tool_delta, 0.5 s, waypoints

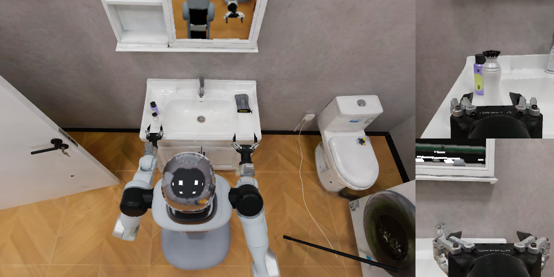R 221 1044 572, 3 -2 100, 100 -2 -3, 101. L -312 1253 733, 0 20 98, 100 0 0, 71. Camera 1269, 2 89 45, 100 -2 0

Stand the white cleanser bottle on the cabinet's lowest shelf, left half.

L503503546499499500460
